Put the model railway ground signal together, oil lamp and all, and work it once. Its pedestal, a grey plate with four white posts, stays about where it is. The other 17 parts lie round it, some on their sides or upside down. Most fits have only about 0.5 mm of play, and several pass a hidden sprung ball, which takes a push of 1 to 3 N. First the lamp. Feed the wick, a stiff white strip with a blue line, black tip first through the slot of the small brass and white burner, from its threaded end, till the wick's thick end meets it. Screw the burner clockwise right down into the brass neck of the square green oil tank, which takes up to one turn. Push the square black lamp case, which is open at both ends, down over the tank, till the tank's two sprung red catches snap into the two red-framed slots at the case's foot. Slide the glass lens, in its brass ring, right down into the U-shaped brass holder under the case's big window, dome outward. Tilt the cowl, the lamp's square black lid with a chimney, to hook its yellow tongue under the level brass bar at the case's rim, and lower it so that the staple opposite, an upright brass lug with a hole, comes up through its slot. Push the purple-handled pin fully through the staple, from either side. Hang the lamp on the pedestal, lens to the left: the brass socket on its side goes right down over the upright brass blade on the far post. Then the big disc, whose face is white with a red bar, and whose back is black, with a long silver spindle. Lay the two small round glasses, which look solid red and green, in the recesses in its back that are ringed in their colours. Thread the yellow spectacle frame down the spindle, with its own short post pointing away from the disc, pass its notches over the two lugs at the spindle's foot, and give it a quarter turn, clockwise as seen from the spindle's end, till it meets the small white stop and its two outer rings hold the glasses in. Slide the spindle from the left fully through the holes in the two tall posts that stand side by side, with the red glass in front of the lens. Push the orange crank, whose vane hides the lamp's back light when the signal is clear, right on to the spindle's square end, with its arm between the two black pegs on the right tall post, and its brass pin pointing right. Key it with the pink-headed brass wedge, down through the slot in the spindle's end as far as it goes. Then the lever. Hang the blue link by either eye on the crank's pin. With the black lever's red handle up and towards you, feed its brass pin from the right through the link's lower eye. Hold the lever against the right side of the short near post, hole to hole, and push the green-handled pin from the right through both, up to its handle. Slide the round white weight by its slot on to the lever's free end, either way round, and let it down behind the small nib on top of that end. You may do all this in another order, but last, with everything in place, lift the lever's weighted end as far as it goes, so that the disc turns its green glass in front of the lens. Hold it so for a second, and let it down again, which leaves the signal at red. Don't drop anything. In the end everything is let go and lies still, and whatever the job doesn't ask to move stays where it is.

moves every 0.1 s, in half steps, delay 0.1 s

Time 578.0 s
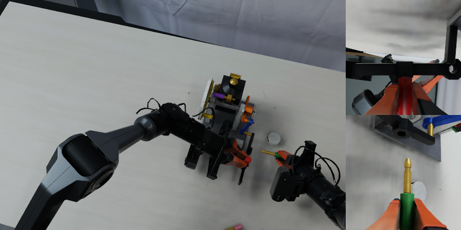C565 R575714320469561573520429568013 L544707307587535466532511594014

L494498516
L493500520
L494500524
L492502527
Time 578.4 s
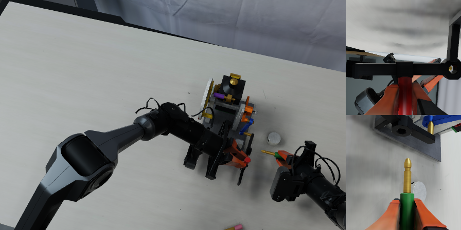C565 R575714320469561573520429568013 L543707306587535465533511594014

L493502529
L491502529
L489504530498494500490
L491504529499494502490
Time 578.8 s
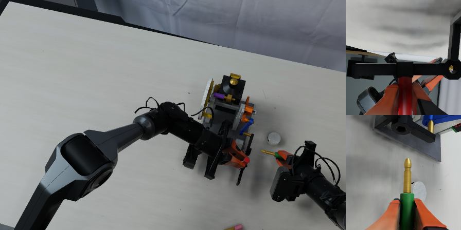C565 R575714320469561573520429568013 L543706306587534464534511593014

L491504531500492502490
L493506531500492502490
L493506531500492502490
L493506531500492502490
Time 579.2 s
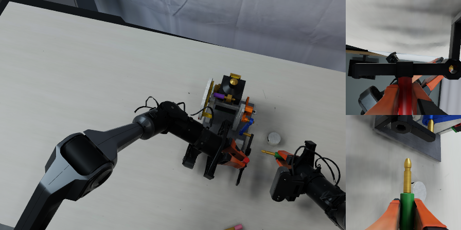C565 R575714320469561573520429568013 L542706306586535463535511593014

L493506531500492502490
L500500500500500500490
L500500500
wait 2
L506502499
L512502497
L512502497
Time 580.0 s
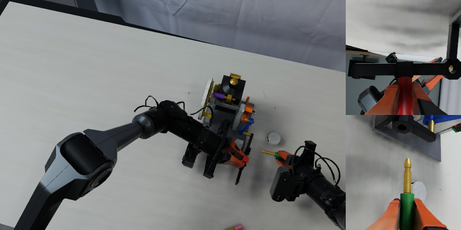C565 R575714320469561573520429568013 L542706307586535464535511593013

L513502495
L517502492
L520504489
L521504487
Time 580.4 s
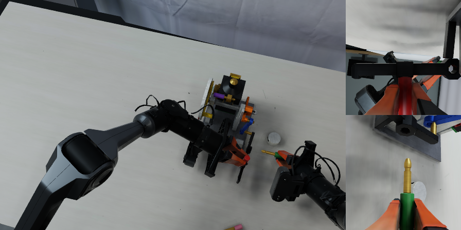C565 R575714320469561573520429568013 L543706308587534464534511593013

L519504483
L516506482
L513506478
L513506478
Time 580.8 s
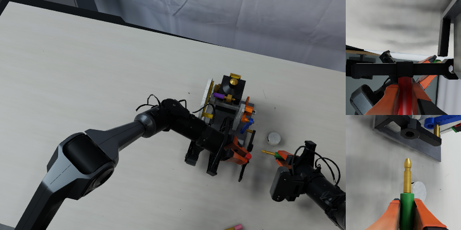C565 R575714320469561573520429568013 L544706309587534465533511594013

L513506478
L513506476
L511504479
L508504484
L505502488
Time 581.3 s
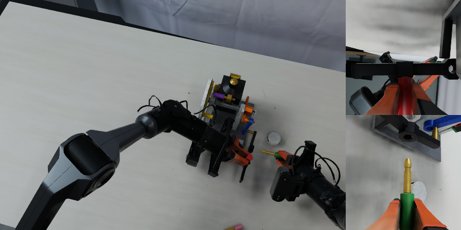C565 R575714320469561573520429568013 L545706307587535465534511594013

L503500495
hold
hold
hold
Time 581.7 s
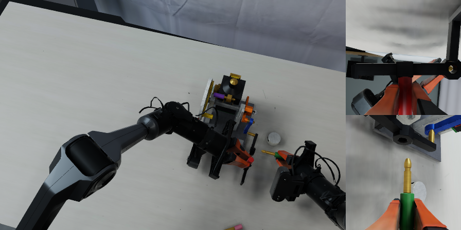C565 R575714320469561573520429568013 L546707307587535464534511593013

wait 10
L506498499498496500490
L512496497496492501490
L516494498497488503490
L512498499499490502490
L499496502500494502490
L489494507
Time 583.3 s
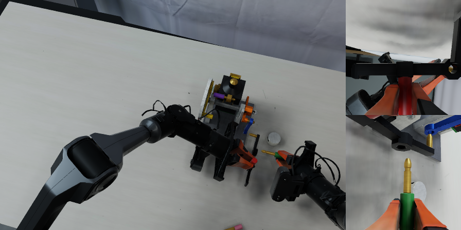C565 R575714320469561573520429568013 L548707305588535467530514594013

L489492507
L492492508
L493492506
L493492506
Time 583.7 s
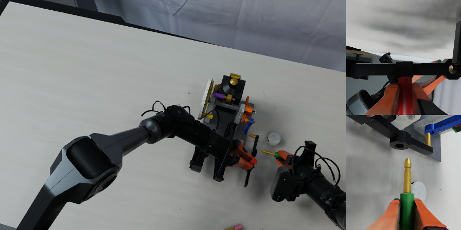C565 R575714320469561573520429568013 L547707306588535467530514594013

L495492505
L495494505
L497496503
hold
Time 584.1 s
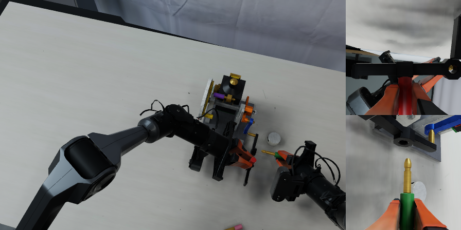C565 R575714320469561573520429568013 L547706306588535468529513595013

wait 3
L497502503
L495502505498498500490
L493500506
L491500506
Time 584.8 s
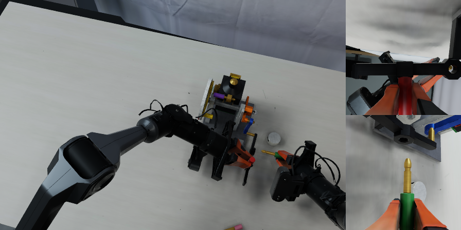C565 R575714320469561573520429568013 L546706306588536468529514595013

L493500506
L497502503
L499504502
L497504503
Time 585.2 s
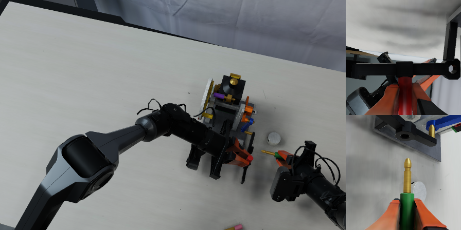C565 R575714320469561573520429568013 L545706307588536469528513595013

L497506503
L497506503
L497508503
L495508505
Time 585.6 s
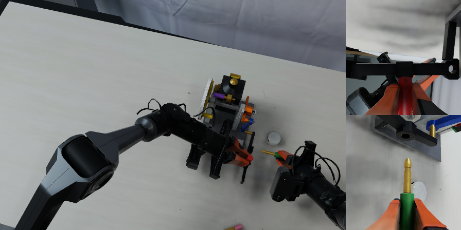C565 R575714320469561573520429568013 L545706307588536469528513595013

L493506506
L491502504
L487502505
L485502508
L488502509
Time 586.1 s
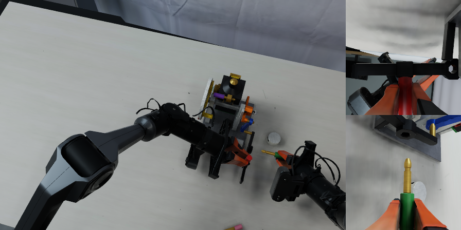C565 R575714320469561573520429568013 L544706307588535468530512595013

L489502515
L490504517
L488504519
L489504521
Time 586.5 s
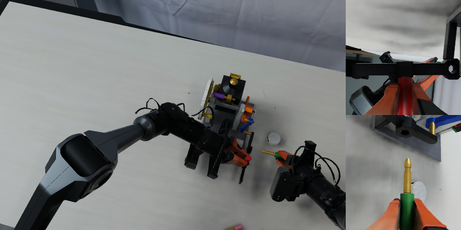C565 R575714320469561573520429568013 L544706307588535467530513594013

L488506526
L486506526
L483506525
L500500500500500500490
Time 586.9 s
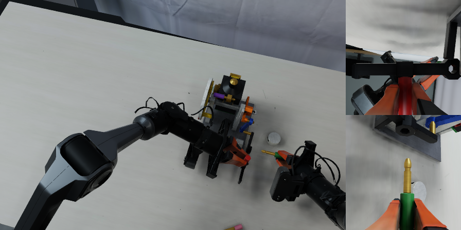C565 R575714320469561573520429568013 L544706307588534466531513594013

L500500500
hold
L499502504
L499502502
L504502501
L510502500
L514502499
L518502498
L521502495
